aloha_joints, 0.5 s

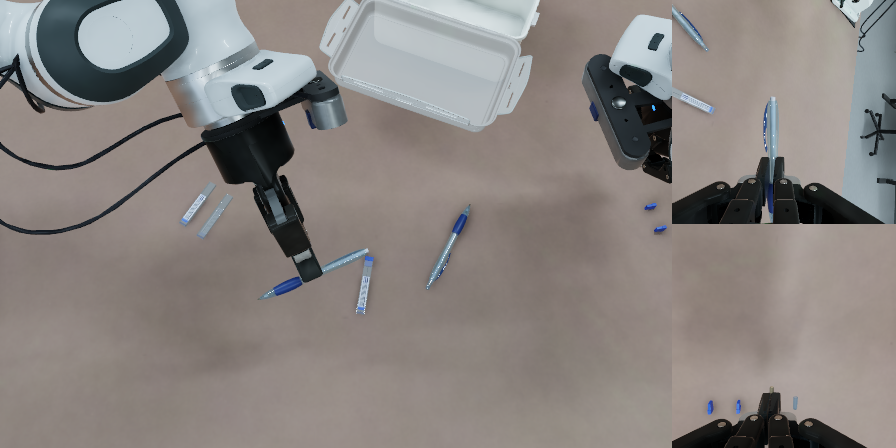R joints 28 4 -7 -149 -7 157 -76, 436 -381 79, 11 -5 -99, 97 23 9, 3. L joints 15 46 -68 -119 -4 131 26, 258 19 156, -61 -38 -70, -70 -16 70, 8. Camera 0 -3 799, 43 -1 -90, 0 -100 1
[0.262, 0.806, -1.189, -2.081, -0.075, 2.286, 0.450, 0.09, 0.487, 0.073, -0.129, -2.595, -0.128, 2.734, -1.334, 0.03]

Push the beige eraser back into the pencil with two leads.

[0.262, 0.806, -1.189, -2.081, -0.075, 2.286, 0.450, 0.06, 0.559, -0.071, -0.052, -2.684, -0.455, 2.752, -0.925, 0.03]
